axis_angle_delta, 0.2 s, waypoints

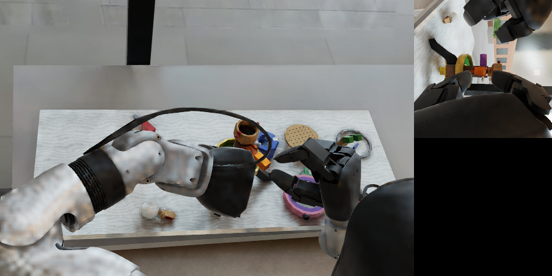R 296 -24 171, 42 89 -15, 12 11 99, 28, tips -20 80 124, -18 115 115, -53 60 56. L 263 101 151, 53 29 -79, -21 -86 -46, 41, tips 4 57 129, 4 106 133, 42 40 58. Camera -135 202 780, 61 -16 -78, -8 -99 14

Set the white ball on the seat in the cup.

right position: 0.0 0.0 0.0; rotation: -0.88 0.19 -0.44 0.6; gripper: 3.2; thumb: 0.0 0.2 0.0; index: 0.0 -0.1 0.0; middle: 0.0 0.0 0.0
left position: 0.0 0.6 0.0; rotation: -0.66 0.46 0.59 12.1; gripper: 4.7; thumb: 0.0 0.1 0.0; index: 0.0 -0.1 0.0
